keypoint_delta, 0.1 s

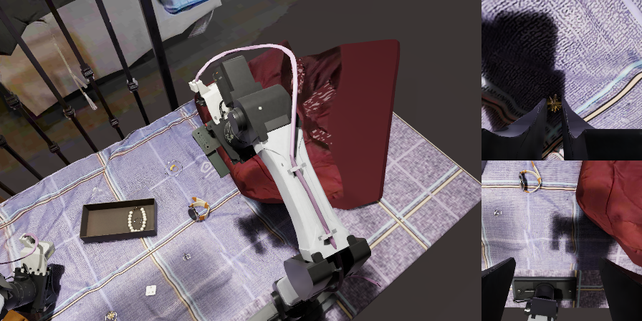R -9 631 386, -27 89 36, 79 -1 62, 87. L -477 936 166, 13 91 40, 99 -7 -15, 15. Camera 958, 0 86 52, 100 0 0

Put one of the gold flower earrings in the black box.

R500500500 L496448506486499509496495508
